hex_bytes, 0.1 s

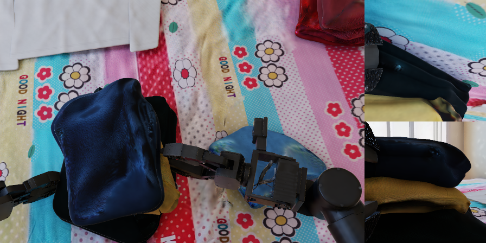R -35 671 244, -96 10 26, 10 99 -2, 53. L -299 776 219, 68 56 48, 46 -83 31, 0. Camera 819, 0 90 44, 100 0 0

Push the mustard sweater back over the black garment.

8058037F18008008005D38067FF7F5800800800FFF
